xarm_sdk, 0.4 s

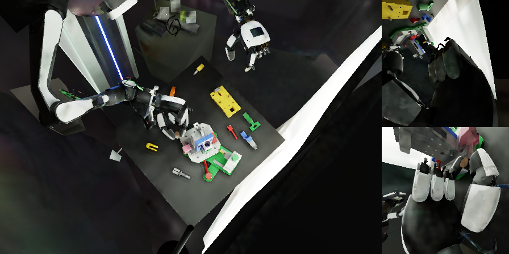R 442 -93 58, 62 -35 -70, -53 -85 -5, 13, tips 37 92 67, 39 52 73, 22 74 5, 36 74 -9, 47 74 -25. L 423 242 146, 11 -88 -46, 98 1 22, 54, tips 43 -113 77, 42 -32 80, 28 -73 16, 41 -70 3, 56 -67 -11. Camera 691 -271 1244, -19 19 -96, 70 71 0
right.set_servo_cartesian([441.9, -92.5, 58.1, -176.1, -45.4, -34.5])
right.set_gripper_position(121)
right.move_thumb(37.4, 92.5, 67.3)
right.move_index(39.1, 52.3, 72.7)
right.move_middle(21.7, 74.2, 4.8)
right.move_ring(36.2, 73.7, -9.3)
right.move_little(47.1, 74.0, -25.0)
left.set_servo_cartesian([422.5, 241.5, 146.3, 155.1, 59.3, 68.6])
left.set_gripper_position(486)
left.move_thumb(43.0, -112.6, 76.9)
left.move_index(41.7, -32.0, 80.1)
left.move_middle(27.9, -72.7, 16.4)
left.move_ring(41.3, -70.2, 2.7)
left.move_little(55.8, -67.4, -11.5)

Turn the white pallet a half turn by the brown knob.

right.set_servo_cartesian([454.1, -110.5, 58.9, -172.8, -45.9, -40.2])
right.set_gripper_position(0)
right.move_thumb(37.4, 92.3, 67.2)
right.move_index(39.1, 52.4, 72.6)
left.set_servo_cartesian([422.5, 241.6, 146.3, 155.0, 59.2, 68.6])
left.set_gripper_position(537)
left.move_thumb(43.1, -112.0, 76.9)
left.move_index(41.7, -32.4, 80.1)
